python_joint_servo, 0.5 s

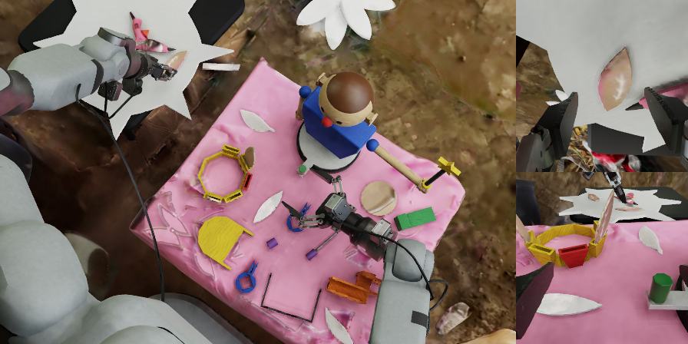R joints -38 77 -7 51 13 19 -65, 435 116 83, 1 97 -26, 100 -1 0, 100. L joints 12 -24 67 -59 82 -16 -3, 487 579 2, 49 2 -87, -13 99 -4, 55. Camera 158 -1 1275, 20 16 -97, 64 -77 0
right.servo_j([-0.670, 1.342, -0.115, 0.891, 0.219, 0.339, -1.142])
right.gripper.move(0.100)
left.servo_j([0.203, -0.426, 1.165, -1.032, 1.425, -0.287, -0.058])
left.gripper.move(0.055)

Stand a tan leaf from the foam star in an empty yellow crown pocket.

left.servo_j([0.202, -0.456, 1.190, -0.969, 1.502, -0.257, -0.114])
left.gripper.move(0.056)
